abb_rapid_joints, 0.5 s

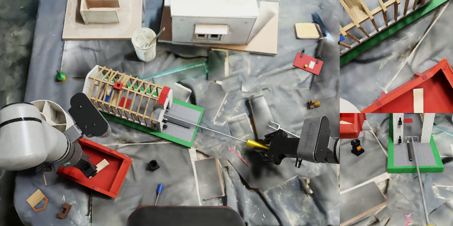R joints 3 85 -86 -89 -91 -82 106, 292 -232 43, 23 62 -75, 94 -34 0, 18. L joints -48 -63 119 122 95 93 -203, 237 205 104, 3 -4 -100, -78 -62 0, 28. Camera 108 2 853, 32 1 -95, 0 -100 -1
T_ROB_R: MoveAbsJ [2.8,85.4,-85.8,-88.9,-91.0,-81.6,105.7], vmax, fine, tool0;
T_ROB_R: g_MoveTo 17.8;
T_ROB_L: MoveAbsJ [-47.9,-63.4,119.0,122.3,94.9,92.8,-203.1], vmax, fine, tool0;
T_ROB_L: g_MoveTo 28.2;

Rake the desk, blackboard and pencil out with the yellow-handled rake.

T_ROB_R: MoveAbsJ [2.0,84.4,-84.7,-86.7,-89.5,-82.6,102.8], vmax, fine, tool0;
T_ROB_R: g_MoveTo 0.0;
T_ROB_L: g_MoveTo 29.4;
